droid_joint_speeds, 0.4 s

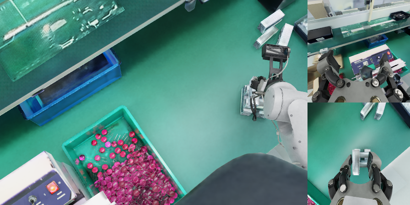R joints -105 -78 113 -129 -81 33 75, 302 -465 151, 44 -41 -80, -70 -72 -1, 46. L joints 90 -55 -154 -122 1 -29 -80, 354 453 505, 90 -34 -26, -36 -93 -1, 121. Camera 199 25 1060, 25 -18 -95, -59 -81 0

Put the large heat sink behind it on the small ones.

[0.57, 0.43, 0.31, 0.85, 0.32, -0.26, -0.06, 0.59, 0.00, 0.00, 0.00, 0.00, 0.00, 0.00, 0.00, 0.00]
